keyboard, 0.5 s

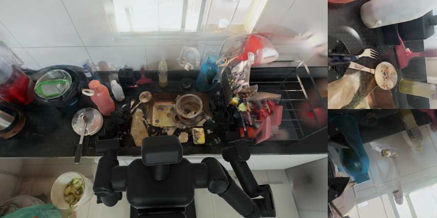R 293 917 553, -18 10 98, 31 -94 16, 56. L -253 1158 572, 32 47 82, 93 0 -36, 15. Camera 1185, 0 89 46, 100 0 0

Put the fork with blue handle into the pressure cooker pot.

L> d10 r72 w1 e11 x15
